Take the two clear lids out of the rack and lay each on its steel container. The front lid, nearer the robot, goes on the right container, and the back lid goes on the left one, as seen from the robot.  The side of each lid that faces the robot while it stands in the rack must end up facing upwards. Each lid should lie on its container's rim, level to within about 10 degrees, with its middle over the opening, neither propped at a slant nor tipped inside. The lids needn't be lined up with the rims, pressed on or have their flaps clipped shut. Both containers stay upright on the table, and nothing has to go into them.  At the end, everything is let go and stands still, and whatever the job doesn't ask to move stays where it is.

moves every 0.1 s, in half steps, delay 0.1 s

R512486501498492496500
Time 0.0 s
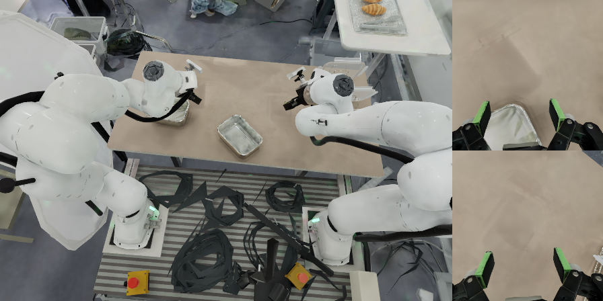C563 R575721422483585550585487551081e615612294 L463724431520587544580511440081e409612314

R524472501496486494500
R546446504492476490494
R554434501489470487495
R562434505489468487491
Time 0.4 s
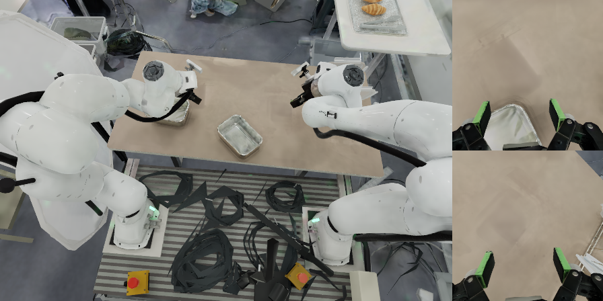C563 R583712423482588543574484565075e619612291 L463724431520587544580511440081e409612314

R562442505489466487500
R562458505489468487493
R562460505489470487500
R540474502494480492500
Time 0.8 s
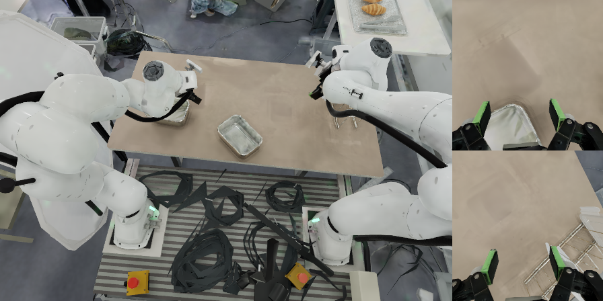C563 R596702424482593532555482581068e623613288 L463724431520587544580511440081e409612314

R544482504494480492500
R554484503491474488500
R546484506494482490500
R544486506494482492493
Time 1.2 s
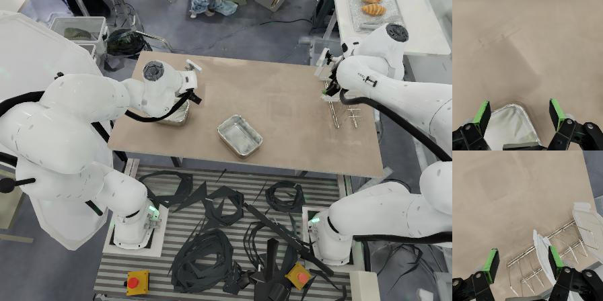C563 R607698425484595525542483589068e625613290 L463724431520587544580511440081e409612314

R552496505493474488493
R556492507492480490494
R554490507494480492500
R556496503493474488500
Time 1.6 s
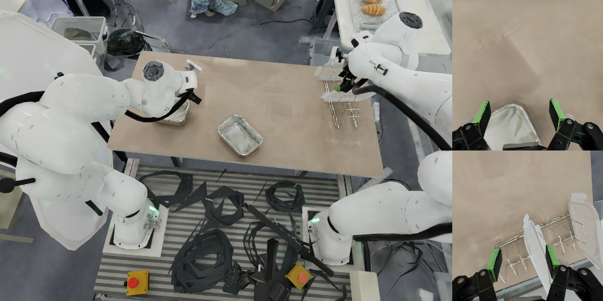C563 R616697425487597519526485595061e625612294 L463724431520587544580511440081e409612314

R558498505494480490500
R554496507492482490492
R548500506494478490492
R556500505494480492493
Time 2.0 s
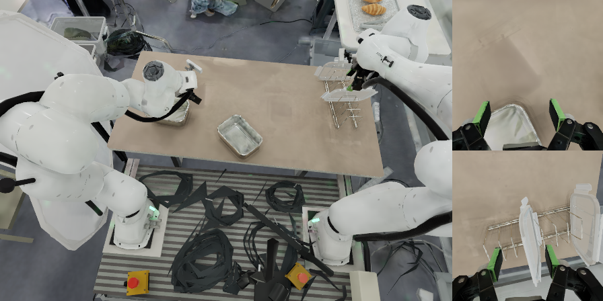C563 R628697426492599512509488599053e624612298 L463724431520587544580511440081e409612314

R530498503496490496500
R522500501496492496500
R524502503498490494500
R530502503498490494500
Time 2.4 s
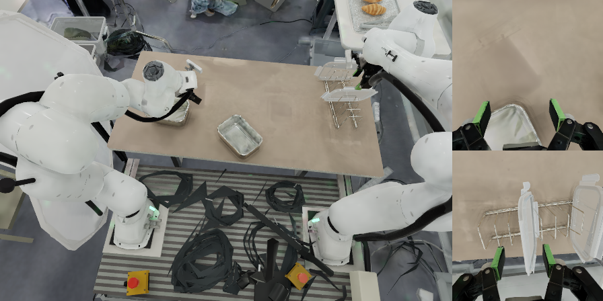C563 R635697427495599510501490600053e624612301 L463724431520587544580511440081e409612314

R524500503498492496500
R516500501496494498500
R516502501498494498500
R514500501498494498500
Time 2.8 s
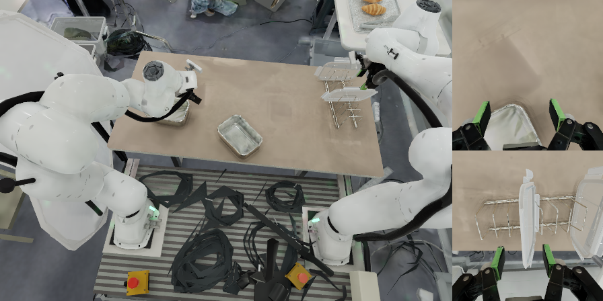C563 R639697427496600508495492600053e624612303 L463724431520587544580511440081e409612314

R516500501498494498500
R516502503498494496500
R510500502
hold
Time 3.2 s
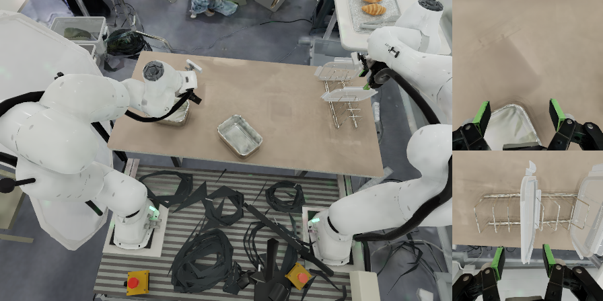C563 R641698427498600507492493599053e623612304 L463724431520587544580511440081e409612314

hold
hold
hold
R496516502500504500488
R494528504500508500488
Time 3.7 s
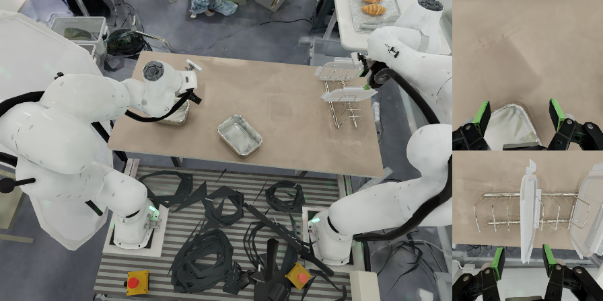C563 R641698427498600506493493600052e623612305 L463724431520587544580511440081e409612314

R494528506500506500490
R494522506502504500491
R496516502502504502492
R496520502500504502493
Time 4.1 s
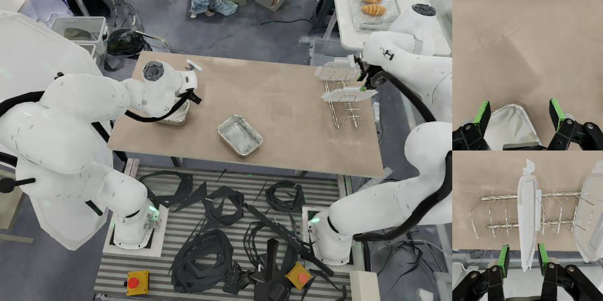C563 R640703428498600507496493600033e623612306 L463724431520587544580511440081e409612314

R496518502
R498516506500502500495
R498516504502502500495
R498516502
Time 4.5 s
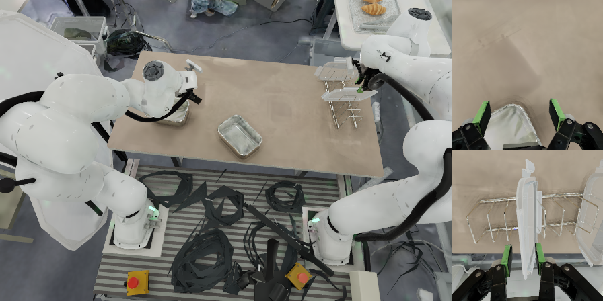C563 R640706428498600506498494600028e622613307 L463724431520587544580511440081e409612314

R498512502500500500473
R500506502500500500473
R500502502500500500474
R500500502502500500484
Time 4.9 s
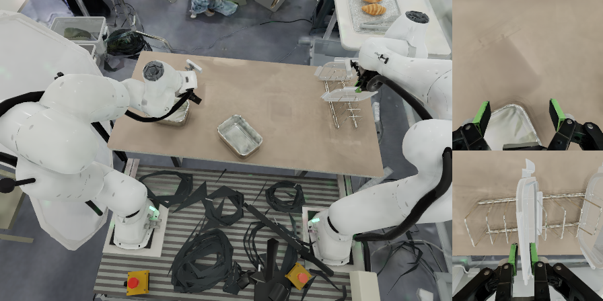C563 R640708428498600506498494600007e622613307 L463724431520587544580511440081e409612314

R500500502502500500494
hold
hold
hold
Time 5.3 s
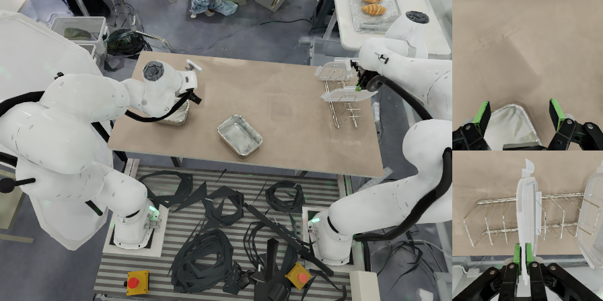C563 R640708428498600507498493600004e622612307 L463724431520587544580511440081e409612314

R500484500
R500468500
R490438498
R482424497
R466408496
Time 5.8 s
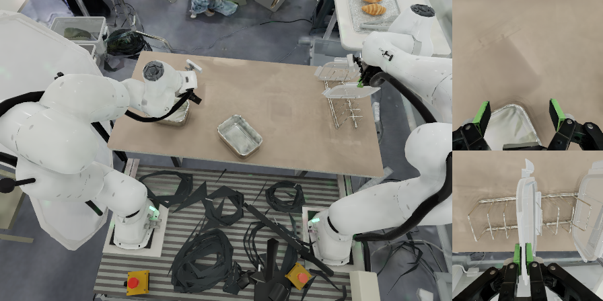C563 R638697428498600508498492600004e623612305 L463724431520587544580511440081e409612314

R458404496
R441412491494502502496
R433426485490506502496
R429464480486510505496
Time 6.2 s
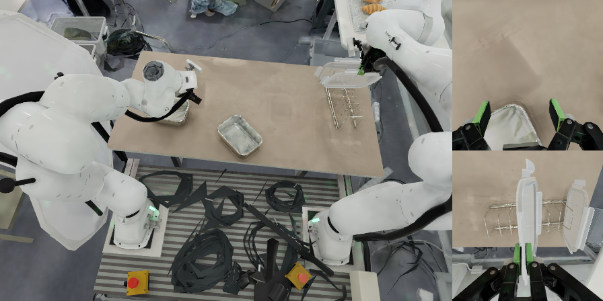C563 R627680426497600505500495600004e622612302 L463724431520587544580511440081e409612314

R429488480482514507496
R435506479480514509496
R433500481482514509496
R431498475482514509496
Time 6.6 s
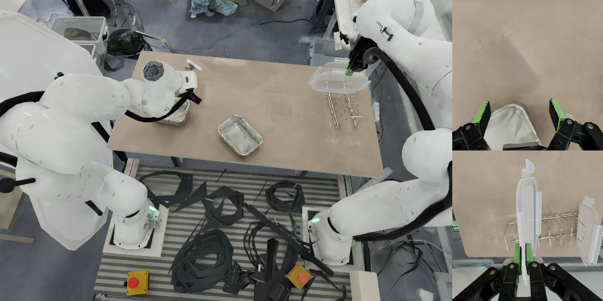C563 R613679422492599493510508599004e620612305 L463724431520587544580511440081e409612314

R431502473482514507496
R459502488490508504496
R457502488490508504496
R447500481486512507496
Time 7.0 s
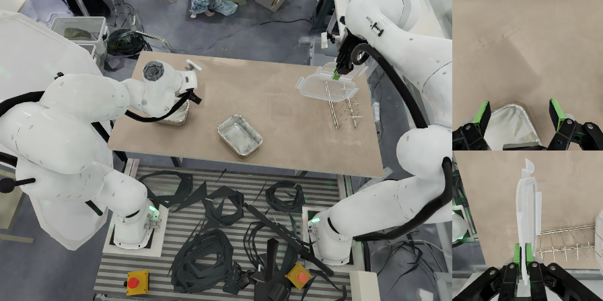C563 R603680418487598485517517597004e618612308 L463724431520587544580511440081e409612314

R427504476480514509496
R455500490488508505496
R459500488488508505496
R447500479486512507496
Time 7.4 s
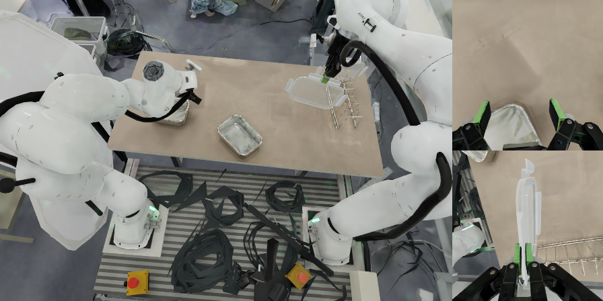C563 R592681414482595477523527593004e616613311 L463724431520587544580511440081e409612314

R425504474482514509496
R455502488490508504496
R459500488488508505496
R445498481484512507496
